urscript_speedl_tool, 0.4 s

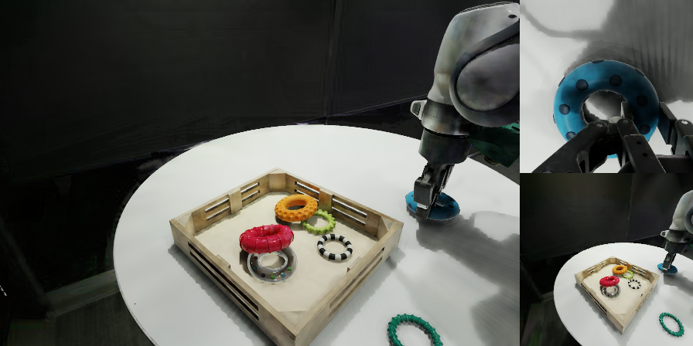R 316 352 466, 0 100 0, -72 0 -69, 29. Camera 376, -2 49 87, 100 4 0

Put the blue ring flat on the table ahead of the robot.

speedl(in_tool([0.001, 0.000, 0.002, 0.00, 0.00, 0.00]), a=5)
rq_move(120)
